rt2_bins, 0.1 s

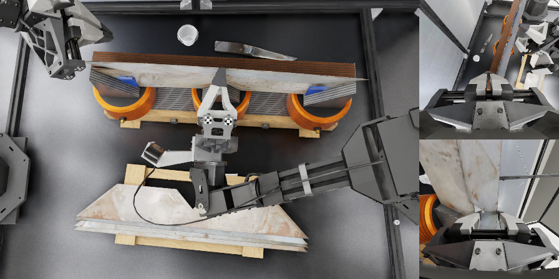R 135 -35 229, 96 -8 27, -27 0 96, 43. L 197 149 265, 24 -62 -75, -96 -27 -8, 0. Camera -129 -23 805, 26 1 -97, -1 -100 -1

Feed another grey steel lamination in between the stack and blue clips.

0 128 128 126 128 128 128 137 128 128 128 128 128 128 255
